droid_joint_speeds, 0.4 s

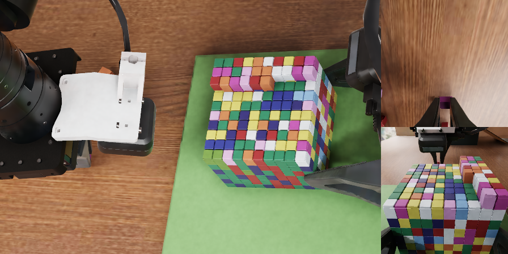R joints 15 135 48 58 -74 -28, 326 10 28, -2 99 -14, 100 2 0, 81. L joints -5 106 60 -43 -1 78, 304 229 16, 0 2 -100, -99 -12 -1, 10. Camera 25 -203 698, 37 41 -83, 18 -91 -37

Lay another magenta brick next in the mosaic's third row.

[0.00, 0.00, 0.00, 0.00, 0.00, 0.00, 0.17, -0.01, -0.01, -0.01, 0.00, -0.01, -0.02, 0.74]
